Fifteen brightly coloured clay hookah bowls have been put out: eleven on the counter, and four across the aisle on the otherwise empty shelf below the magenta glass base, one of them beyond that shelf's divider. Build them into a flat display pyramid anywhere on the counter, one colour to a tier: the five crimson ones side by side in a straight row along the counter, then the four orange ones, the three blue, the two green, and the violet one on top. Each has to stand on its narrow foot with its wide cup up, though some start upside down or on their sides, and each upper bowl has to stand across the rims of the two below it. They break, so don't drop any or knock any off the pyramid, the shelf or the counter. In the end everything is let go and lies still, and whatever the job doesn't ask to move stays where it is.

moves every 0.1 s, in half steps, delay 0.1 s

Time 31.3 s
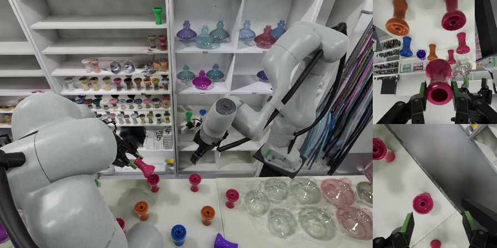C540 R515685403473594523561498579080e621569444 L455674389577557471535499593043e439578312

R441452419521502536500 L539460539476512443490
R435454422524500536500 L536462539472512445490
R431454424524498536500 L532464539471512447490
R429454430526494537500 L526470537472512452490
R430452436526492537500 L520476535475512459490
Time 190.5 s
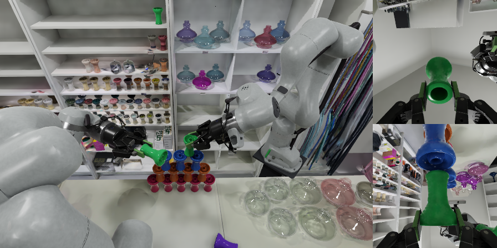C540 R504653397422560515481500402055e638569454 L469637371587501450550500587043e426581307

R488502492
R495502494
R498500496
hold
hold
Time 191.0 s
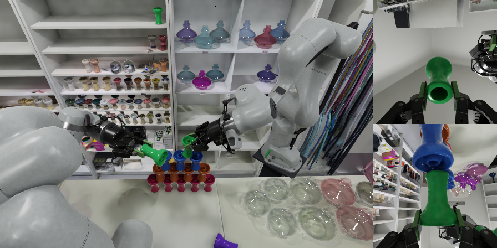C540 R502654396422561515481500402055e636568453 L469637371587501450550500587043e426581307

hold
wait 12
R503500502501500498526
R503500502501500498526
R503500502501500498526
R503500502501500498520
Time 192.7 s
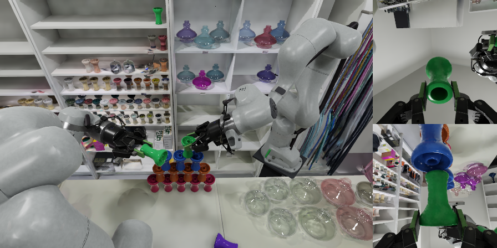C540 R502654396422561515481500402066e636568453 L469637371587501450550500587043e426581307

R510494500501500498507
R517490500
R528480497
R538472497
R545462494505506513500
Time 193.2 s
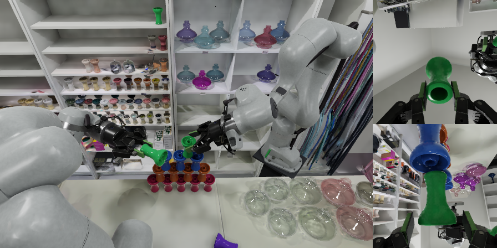C540 R503653395422561514482499402080e637568453 L469637371587501450550500587043e426581307

R549458492508514527500
R545460473512520539500
R533464455512522549500
R513470434514520551500
R495482419514516551500
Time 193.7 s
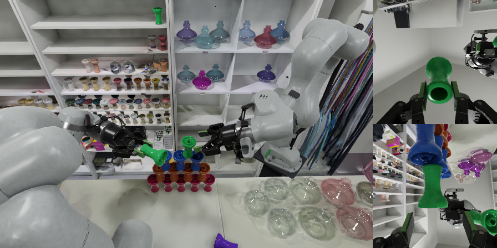C540 R512646390413542526471501404080e639569450 L469637371587501450550500587043e426581307

R471494403515514546500
R455504392514512543500
R437508390511514537500
R427510390509514533500
R418504401508516524500
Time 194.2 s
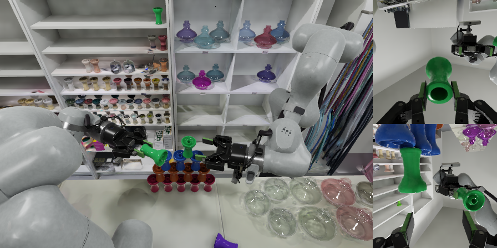C540 R509642375408512537463502407080e624571438 L469637371587501450550500587043e426581307

R414498413504516519500
R432498437501512513500
R437492450500512510500
R442486461503510507500
R447478464503510507500
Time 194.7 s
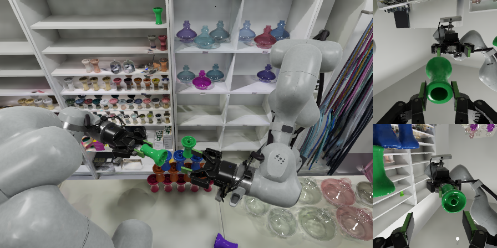C540 R499642365410504543457500410080e605576428 L469637371587501450550500587043e426581307

R457484471504508505500
R461488476505508503500
R463492480505506503500
R465492481505506503500
R465492481505504503500
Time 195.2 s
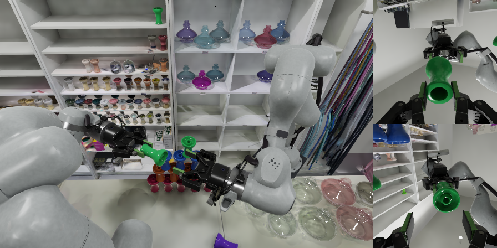C540 R493639362412503547453498412080e600580424 L469637371587501450550500587043e426581307

R471494483506504502500
R472496488506504502500
R471498493506504502500
R470498494507502504500
R473498494505502503500
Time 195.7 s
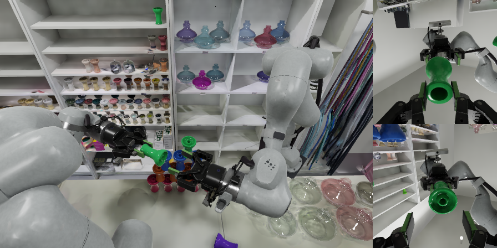C540 R490638362412503548452499412080e598581423 L469637371587501450550500587043e426581307

R478500493505502503500
R482500490
R485500490
R485498490
R485498490
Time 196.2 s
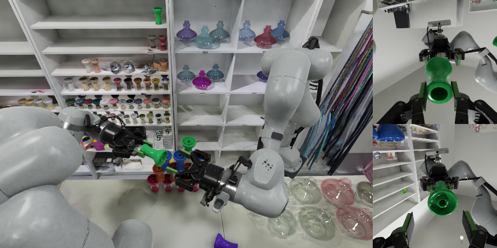C540 R489638362413502549451499413080e597582423 L469637371587501450550500587043e426581307

R487500491
R491502492
R496502495
hold
hold
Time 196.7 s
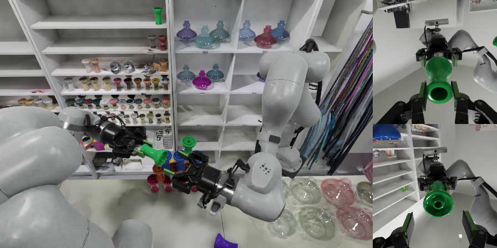C540 R487639361413500549451500413080e595583421 L469637371587501450550500587043e426581307

R502496501
R502496504
R502496504
R502496504
R502496504 L493502500
R502496504 L484506502
R494496501498498496500 L464512502
R486494500497498491500 L447516503498498499490
R465492498491498484500 L426512503
R446492495487498477500 L410504504499500494490
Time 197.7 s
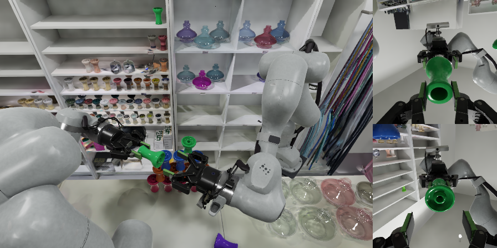C540 R486638360413501549451501413080e595584422 L465640371588503452548502588043e424582306

R427490497483500469500 L403494504500502490490
R420490497479502464500 L403488504498504489490
R439496497481502470500 L425488504498504489490
R445502496480502472500 L439488504497504491490
R450514495480502472500 L452490503496506492490
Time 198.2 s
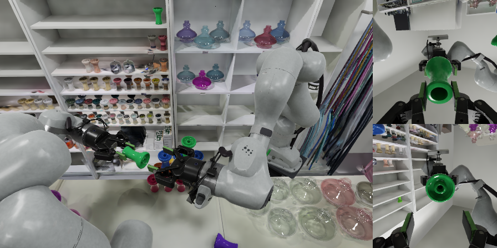C540 R475633360414515548451501413080e593584424 L453639371588502453547500588043e419585306

R451520494481500470500 L456490501496506495490
R460522492484500474500 L463490501496506495490
R461524493484500477500 L464492502495504497490
R468528493485502480500 L467492502493504496490
R471528493485502480500 L470494501493504496490
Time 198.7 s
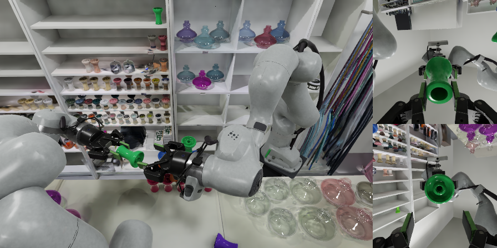C540 R468631361416527547451502413080e591584425 L449638371588502452548499588043e416587306

R471528493486500481500 L470494501495504494490
R477526491487500484500 L473496501495504494490
R478526493488500485500 L477496501495504494490e478522511
R480528494488500485500 L480496501493504496490e480520511
R479530495490500486500 L482498502495504497490
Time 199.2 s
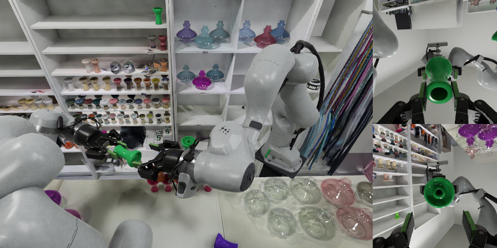C540 R464632362418532547451502413080e589586425 L447638371588501453547499588043e415588307

R483528496489500488500 L486496503495504497490
R487528494491500489500 L486496503495506497490
R491526492490500490500 L488498504495504497490
R494524491490500490500 L489500502
R495522489490500490500 L492502502
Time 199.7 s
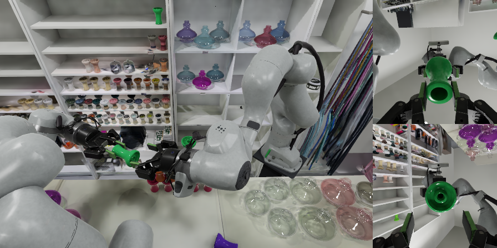C540 R463633362418534547451502413080e588586425 L445637371587500451549500587043e415589307

R494522491490500490500 L496502499
R494518491493500493500
R495512494495500494500
R498508496 L504498498
R499504497 L504498498
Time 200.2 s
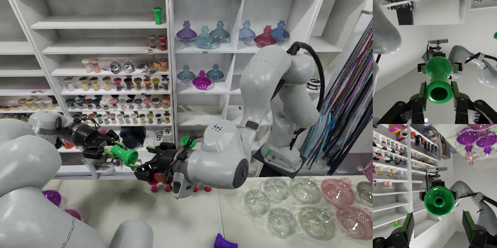C540 R462636361420539545451500413080e586587425 L444638372587498451549500587043e412591308

L504498498
L504498498
L504498498
L504498498
L504498498
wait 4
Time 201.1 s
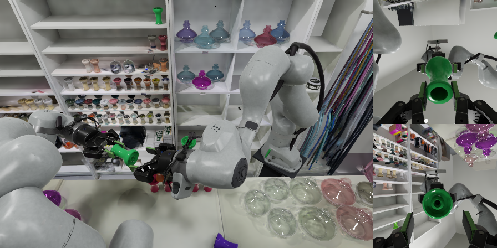C540 R462636361420540545451500413080e586587425 L444638372587499451549500587043e413591308

hold
hold
hold
hold
hold
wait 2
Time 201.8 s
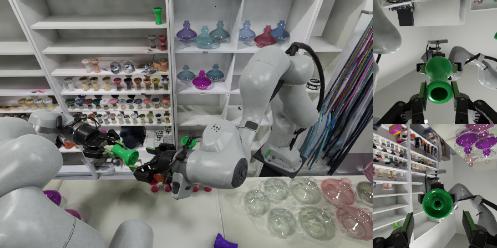C540 R462636361420540545451500413080e586587425 L445637371587499450550501587043e413590308

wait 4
R499486504502500501500 L497498501501494498490
R497472505502500504500 L494494498501490496490
R494444505502498504500 L488486497498478492490
R489416505503498507500 L483476493496466488490
R510422490501496506500 L482480498494454484490
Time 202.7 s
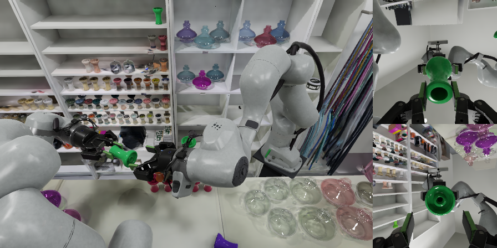C540 R462633361420539545451501413080e587587425 L443637370589497454546500589043e413590306

R531440475 L483488503493448481490
R540494474500500500500 L498520518494458484490
R539534478 L513542531496472488490
R528544490499504497500 L520538535498486492490
R507548507 L525526534501504496490
